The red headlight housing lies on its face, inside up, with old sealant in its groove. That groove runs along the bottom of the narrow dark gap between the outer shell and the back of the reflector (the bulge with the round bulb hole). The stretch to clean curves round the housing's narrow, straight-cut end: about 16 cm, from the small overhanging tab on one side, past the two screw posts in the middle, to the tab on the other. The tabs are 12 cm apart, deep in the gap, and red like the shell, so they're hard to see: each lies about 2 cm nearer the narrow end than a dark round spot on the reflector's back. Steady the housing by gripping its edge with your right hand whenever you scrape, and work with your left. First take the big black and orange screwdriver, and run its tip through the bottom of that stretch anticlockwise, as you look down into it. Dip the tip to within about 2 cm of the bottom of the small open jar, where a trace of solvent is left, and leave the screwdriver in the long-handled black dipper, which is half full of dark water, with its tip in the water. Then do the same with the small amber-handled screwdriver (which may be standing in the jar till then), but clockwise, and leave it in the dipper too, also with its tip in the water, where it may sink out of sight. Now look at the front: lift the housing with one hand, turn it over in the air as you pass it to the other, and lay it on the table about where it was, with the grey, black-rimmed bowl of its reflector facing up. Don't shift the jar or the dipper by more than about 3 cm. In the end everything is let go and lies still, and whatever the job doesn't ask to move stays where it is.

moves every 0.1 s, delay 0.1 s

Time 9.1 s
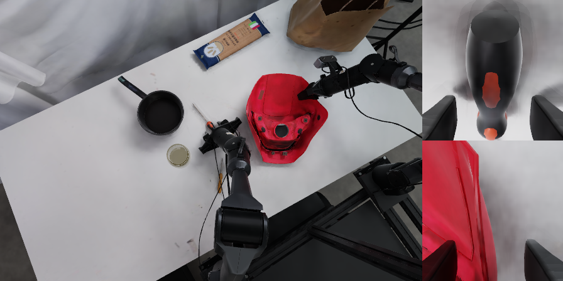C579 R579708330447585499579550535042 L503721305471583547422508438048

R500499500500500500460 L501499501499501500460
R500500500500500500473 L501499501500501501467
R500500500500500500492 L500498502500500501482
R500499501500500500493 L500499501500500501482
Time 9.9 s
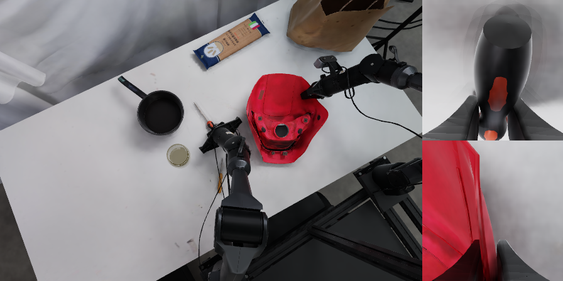C579 R579708330447585499579550535008 L503721305472584547421508439019

L494470493
L494468490501500499490
L496468487501499498490
L502469487503494493490
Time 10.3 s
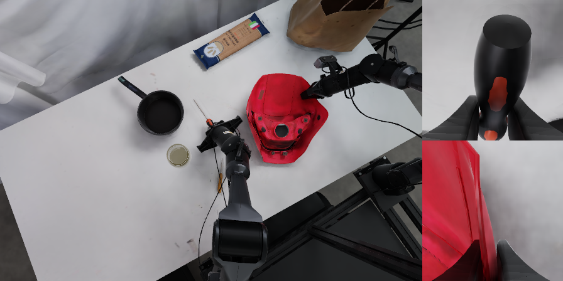C579 R579708330447585499579550535008 L502712304474583549420510441019

L508472489506490490490
L511477491507485487490
L512479491507483485490
L514480492508482484490
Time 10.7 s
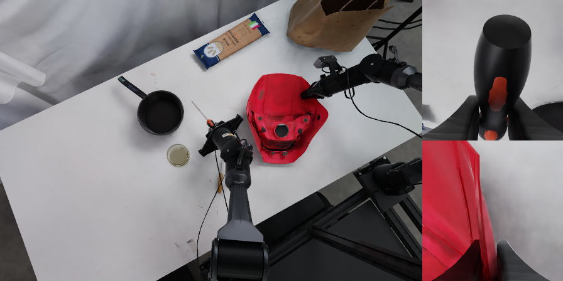C579 R579708330447585499579550535008 L504703301478583551430523432019

L515480492508482483490
L515480491508482483490
L515480491507482482490
L515480491507482482490
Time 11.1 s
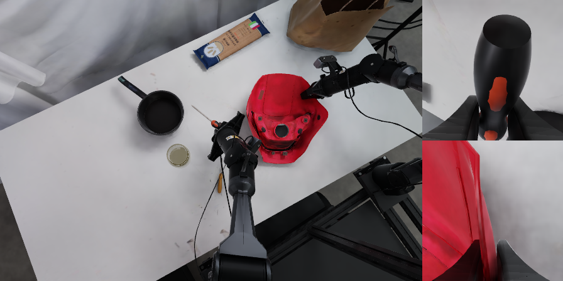C579 R579708330447585499579550535008 L508698300481582554447538424019

L515480491507482482490
L516480490506482482490
L516480490506482481490
L516480489506483480490
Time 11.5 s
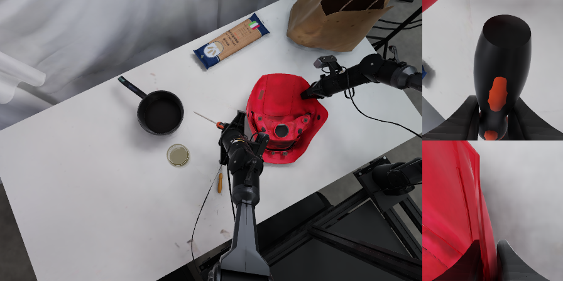C579 R579708330447585499579550535008 L513692298486581557471552420019

L515481489506483480490
L515481489505483480490
L516481490505483480490
L516481489505483480490
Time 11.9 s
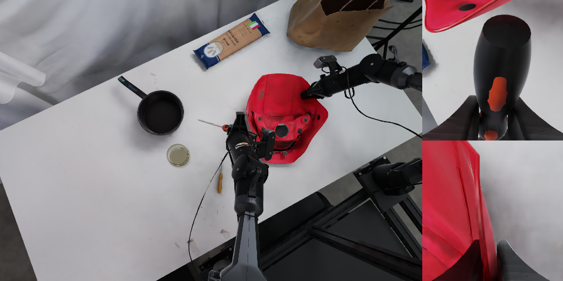C579 R579708330447585499579550535008 L518686296492580560497560420019

L516481488505484479490
L516481488504484479490
L516481488504484479490
L516480488503484478490
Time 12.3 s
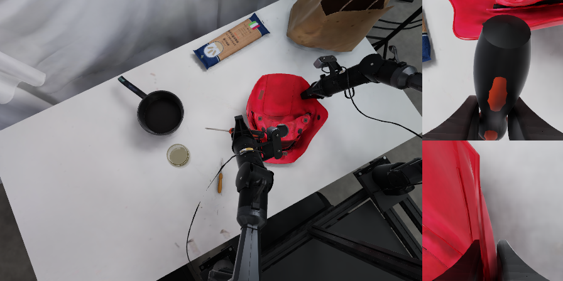C579 R579708330447585499579550535008 L523680292498578563527561426019

L516481487503484478490
L515481487503485478490
L515482487502485478490
L515481486502485478490
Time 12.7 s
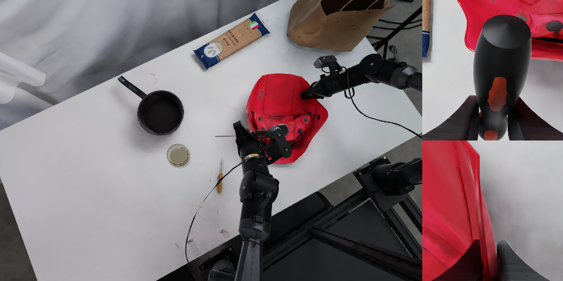C579 R579708330447585499579550535008 L528674289504576565552554434019

L516481486502486477490
L516481486501486477490
L515482486501486477490
L515481485501486476490
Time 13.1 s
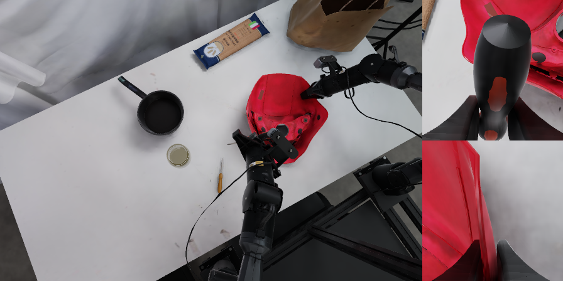C579 R579708330447585499579550535008 L532670286510573567570542443019

L515482485500487476490
L514482486500488478490
L512484487500489480490
L510487488500491483490
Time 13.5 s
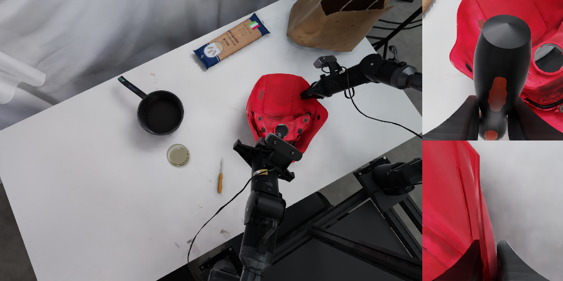C579 R579708330447585499579550535008 L536665282517570569586524454019

L506491492500494489490
L506492493500496491490
L506491493500496491490
L506490492500495490490
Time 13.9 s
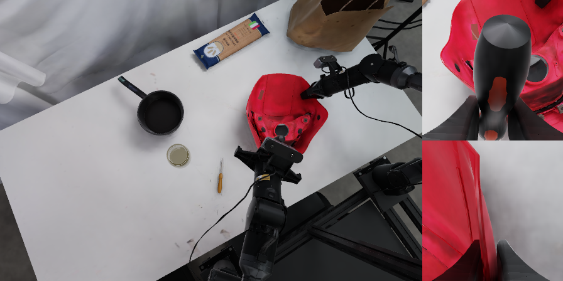C579 R579708330447585499579550535008 L538663280521569570591513460019

L506490492500495490490
L506491492500495490490
L505493494500496492490
L503494496500498494490
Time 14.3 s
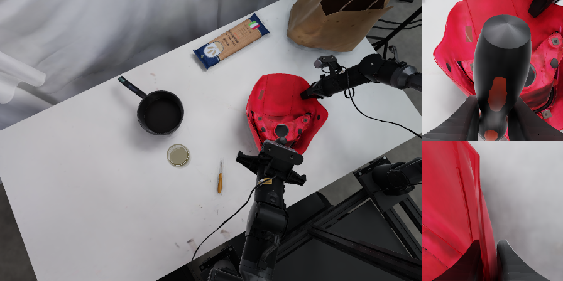C579 R579708330447585499579550535008 L540661278523567570593505464019

L502496497501499496490
L501496498
L500496498
L500495499
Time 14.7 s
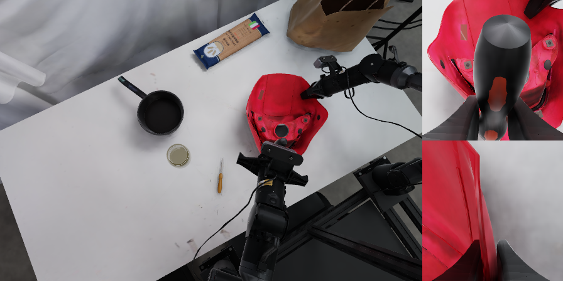C579 R579708330447585499579550535008 L540661277525568569594501466019

L500495500
L500496501
L501498501
hold
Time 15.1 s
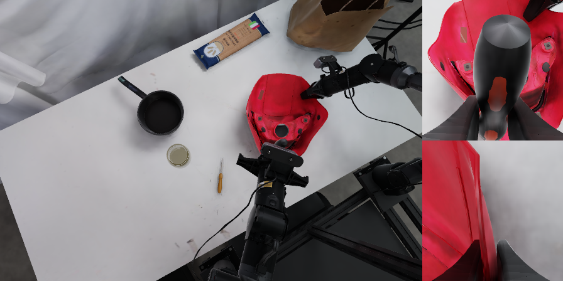C579 R579708330447585499579550535008 L540660277525566571594501466019

hold
hold
L508508509506503501490
L516517518512506501490
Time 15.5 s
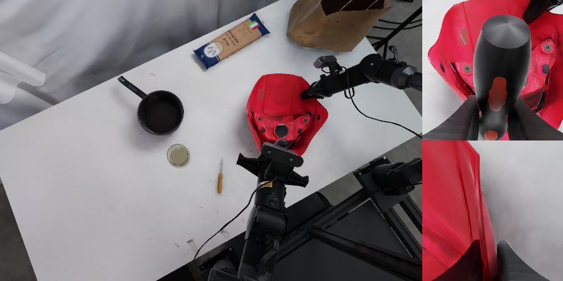C579 R579708330447585499579550535008 L541660277526565572594501466019

L521523521517508501490
L522526520518509502490
L517527515514507502490
L511526511510505501490
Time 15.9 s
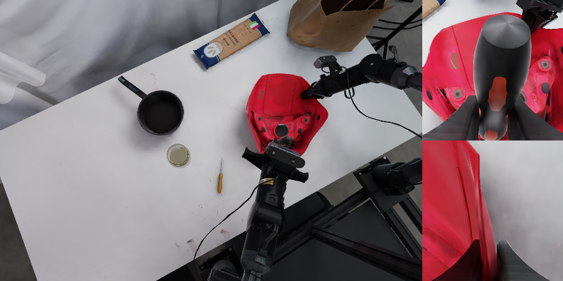C579 R579708330447585499579550535008 L547668283531552580591507459019

L507522508507503501490
L504519505504502500490
L502516504
L500515503500500500490
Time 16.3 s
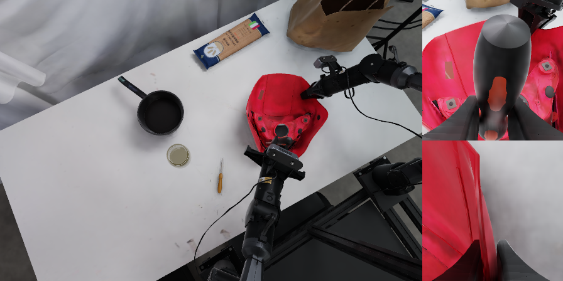C579 R579708330447585499579550535008 L548675285533547582590511457019

L500514503
L499513503
L498513502
L498512502500499500490
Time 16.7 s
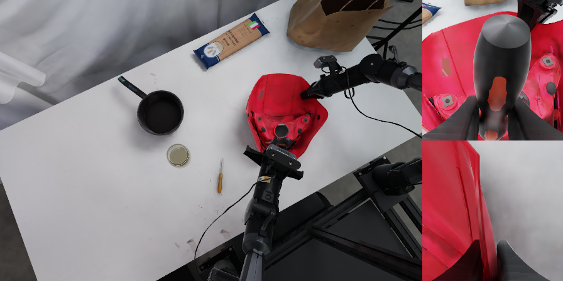C579 R579708330447585499579550535008 L548678286533547582590511457019

L498512502
L499510502
L499507501
L499505501
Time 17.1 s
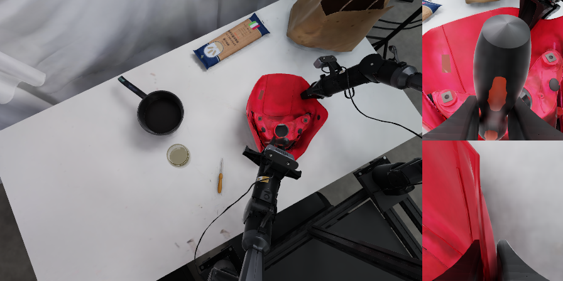C579 R579708330447585499579550535008 L548680286533546582590510458019

L499504501
L499504501
L499504501
L499503501
hold
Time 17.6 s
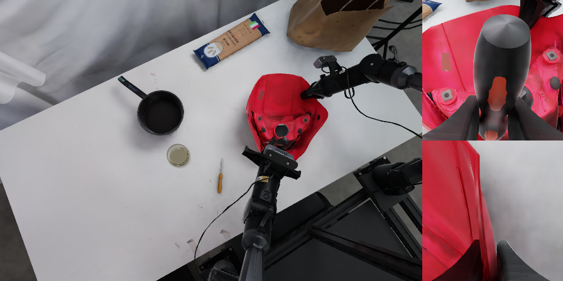C579 R579708330447585499579550535008 L548681286533547582590510458019

hold
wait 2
L500503500
L499505501500499500490
L498506501
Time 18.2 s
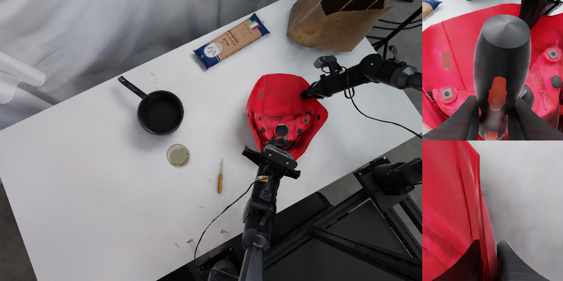C579 R579708330447585499579550535008 L548681286533547582590510458019

L498507501
L498508501499499500490
L498508501
L498508501
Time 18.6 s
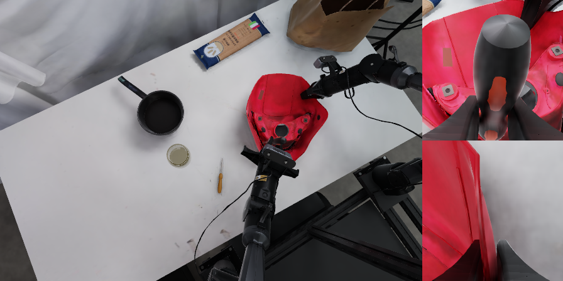C579 R579708330447585499579550535008 L547684287532547582591510459019

L498508501
L499507501
L499508501500499500490
L499508501
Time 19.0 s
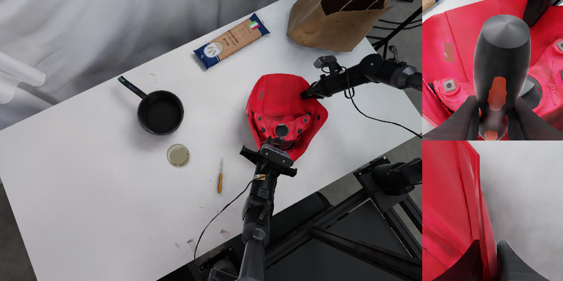C579 R579708330447585499579550535008 L546686288531547582591510460019

L499507500
L499507501501500500490
L498507503501499500490
L498506503
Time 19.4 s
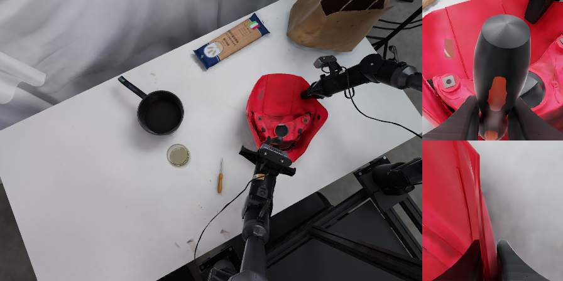C579 R579708330447585499579550535008 L546688288531547583591510461019

L499503501
L499501500
L501501497
L503502495499501500490
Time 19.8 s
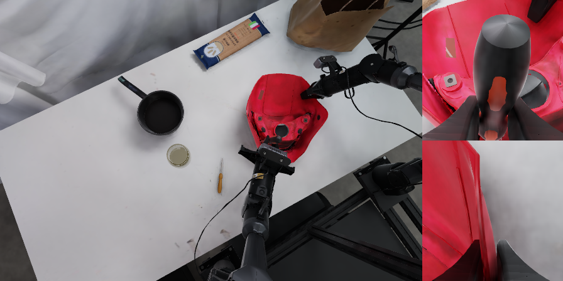C579 R579708330447585499579550535008 L546689289530546583592510461019

L505502494
L506503492498503501490
L507503490498503501490
L505502491498503501490
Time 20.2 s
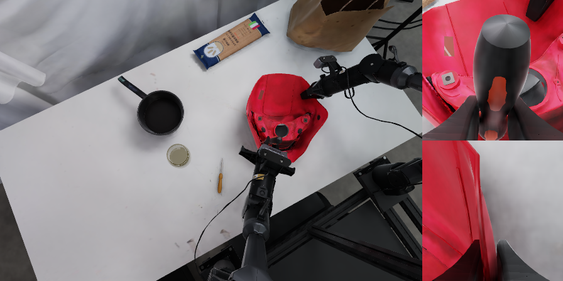C579 R579708330447585499579550535008 L546690288530547583592510461019

L506502491498503502490
L508502491497504503490
L508502492497504503490
L508502493496504503490
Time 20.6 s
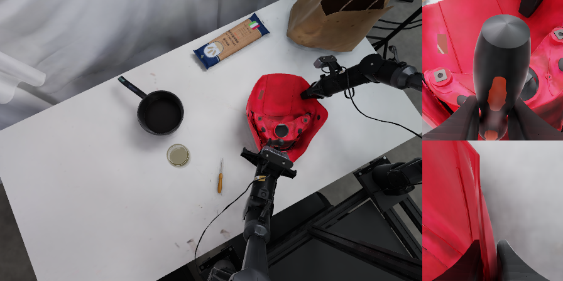C579 R579708330447585499579550535008 L548690286532548582590511458019

L509502495495504504490
L509502496495504503490
L510503496495504503490
L510503496495504503490
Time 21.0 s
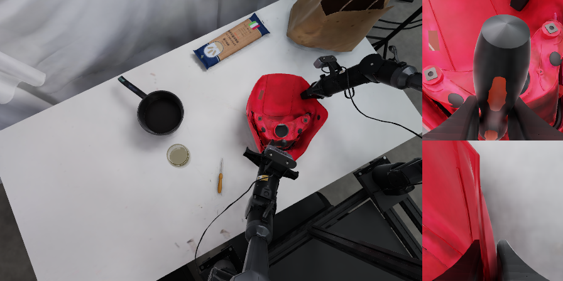C579 R579708330447585499579550535008 L549690286533552579589512456019

L510503496495503503490
L510502497495503502490
L511502498495503502490
L509501498496502501490
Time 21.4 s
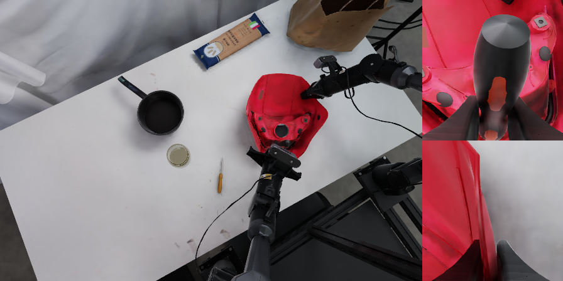C579 R579708330447585499579550535008 L552691285533556576588512453019

L510501499496502501490
L511502499496503501490
L510502499496502501490
L510502499496502501490
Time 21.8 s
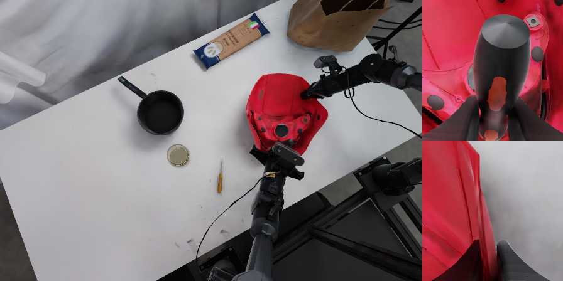C579 R579708330447585499579550535008 L554691285534558574587511451019

L511502499497503501490
L510501499497502501490
L510500499498502500490
L511500499498503501490
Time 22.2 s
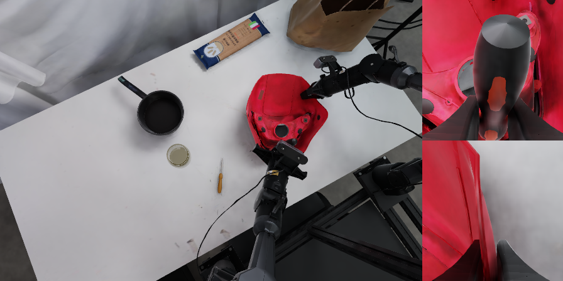C579 R579708330447585499579550535008 L556692285535560572586510450019

L510500499
L511500499
L511500498498502500490
L510500498
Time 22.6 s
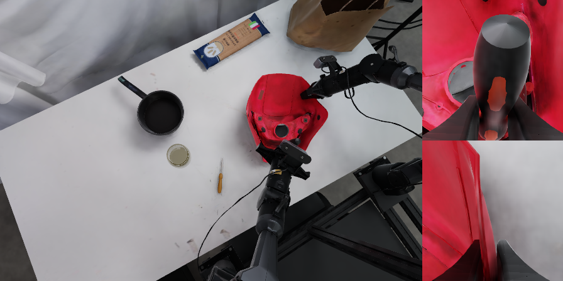C579 R579708330447585499579550535008 L559692285536561571585510448019

L510500498498502500490
L511500499498503500490
L510500499498503500490
L511500498498502500490
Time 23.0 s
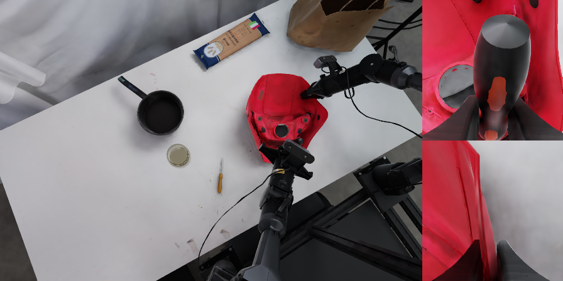C579 R579708330447585499579550535008 L561692285537562569584509447019

L512500498498502501490
L510500499
L510500499499502500490
L510499499
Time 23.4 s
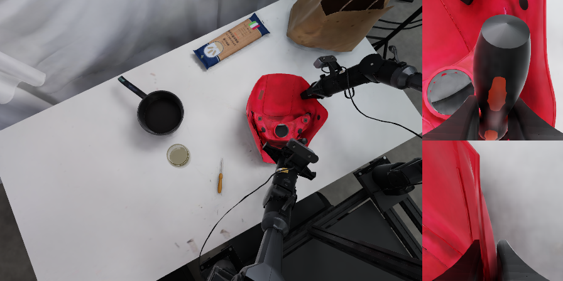C579 R579708330447585499579550535008 L563692285538562569583509445019

L510499499498502500490
L511499500
L512499500498502500490
L510499499499503500490
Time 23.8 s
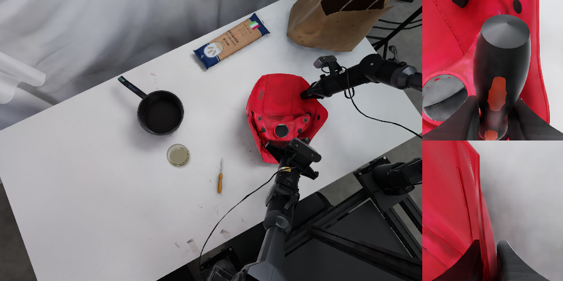C579 R579708330447585499579550535008 L566692286539563568583509444019

L510499499
L511499499498502500490
L510499500
L510498500497501500490
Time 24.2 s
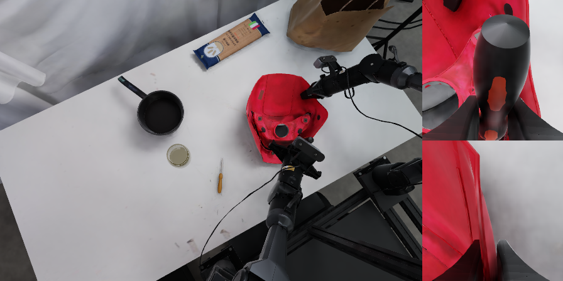C579 R579708330447585499579550535008 L568692286540563567582508443019

L511498501497501500490
L510498501
L509498501497500499490
L509498502497500499490
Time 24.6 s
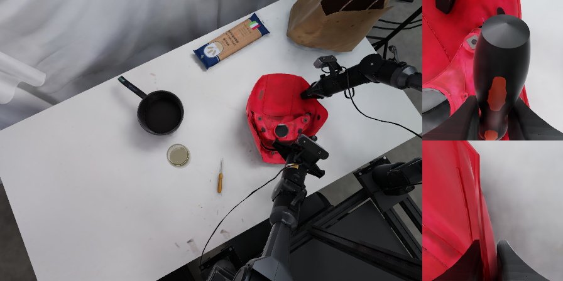C579 R579708330447585499579550535008 L570692287540564565581508442019

L509497502497500499490
L509498503496499499490
L509498503496499499490
L507498503497499499490
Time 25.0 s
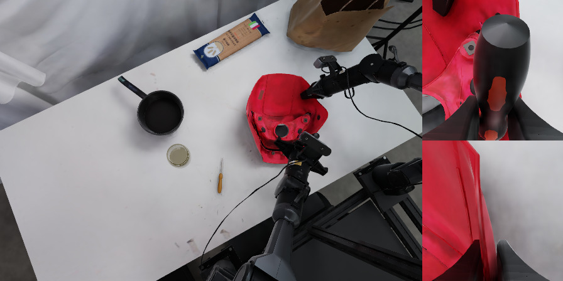C579 R579708330447585499579550535008 L572692288540566564582505443019

L506497504497498499490
L506497505496498498490
L506497504497498498490
L504497505497497498490
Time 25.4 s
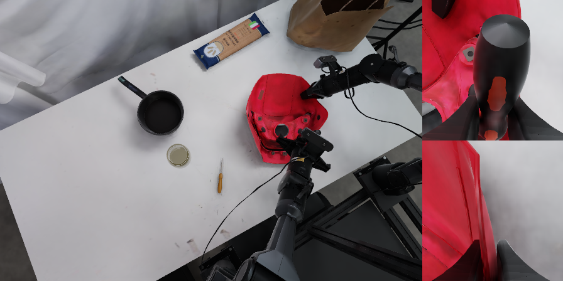C579 R579708330447585499579550535008 L573692290540567563583503445019

L502496506498496497490
L502496506498496497490
L501496505500497496490
L501495504503497495490
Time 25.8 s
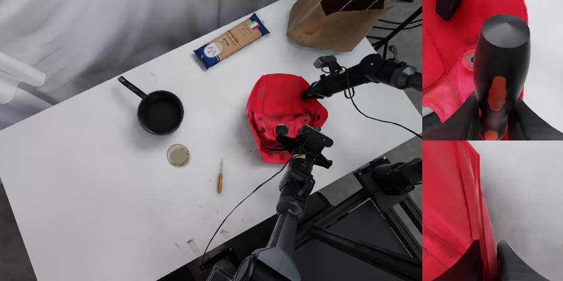C579 R579708330447585499579550535008 L574691292539567563585499448019

L502494503505498494490
L502495502507499494490
L501496501506499495490
L501496501506500495490
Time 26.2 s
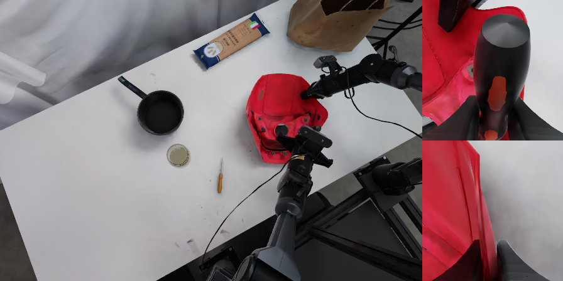C579 R579708330447585499579550535008 L574690293542560568586497449019

L501497501504500497490
L501498500502500498490
L501498500
L501498500
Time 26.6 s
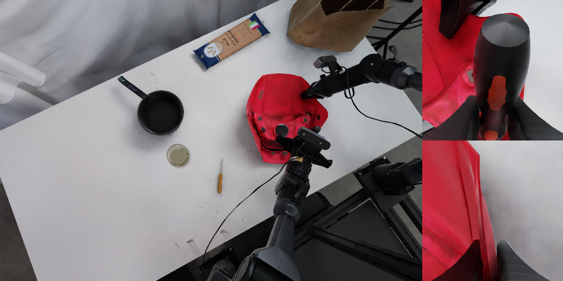C579 R579708330447585499579550535008 L574690293543558569586497449019

L501498500
L501498500
L501498500
L501498500
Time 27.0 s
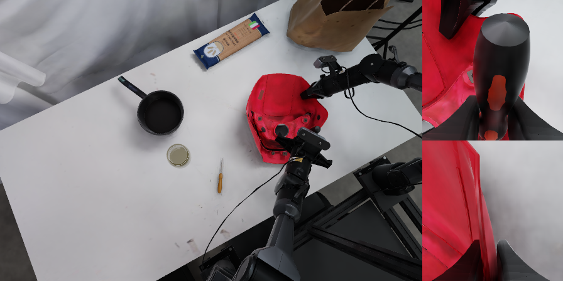C579 R579708330447585499579550535008 L574690293544557570586497449019

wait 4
L498493496502500500490
L495487492503501501490
L495478493503502501490
L497474494
L498466495
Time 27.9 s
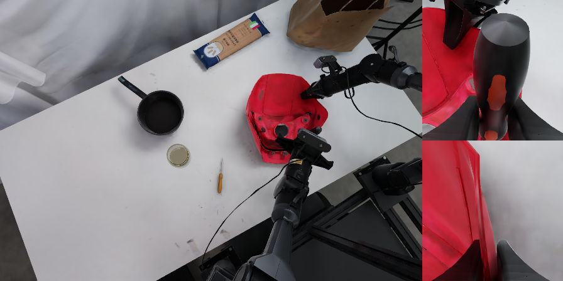C579 R579708330447585499579550535008 L574684292545554572586497448019

L498459496
L488456497498498502490
L478459496498496502490
L466475494498494502490
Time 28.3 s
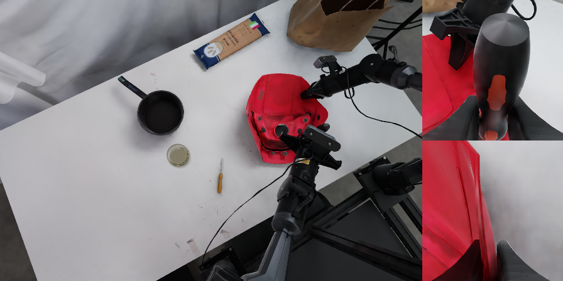C579 R579708330447585499579550535008 L572671291544553572586498449019

L458489494498492502490
L454499493497491502490
L467506493496494503490
L467507493496494503490
